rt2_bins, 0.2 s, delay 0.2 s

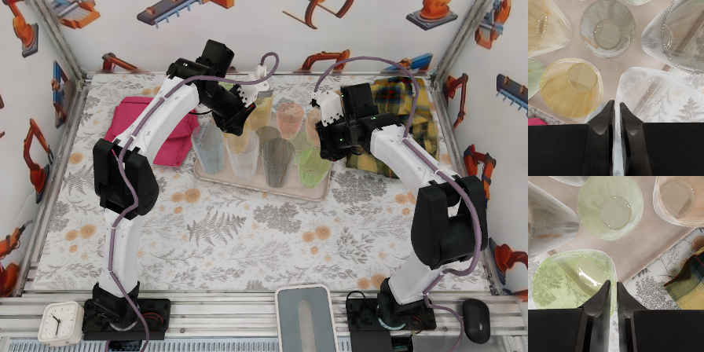R 377 -168 125, 44 41 -80, 60 -80 -8, 5. L 423 48 160, 16 -55 -82, -93 -36 6, 4. Camera -166 -4 960, 49 -1 -87, 0 -100 1

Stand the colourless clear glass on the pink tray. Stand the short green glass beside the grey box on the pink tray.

0 128 128 125 127 128 128 255 128 128 123 128 129 129 255
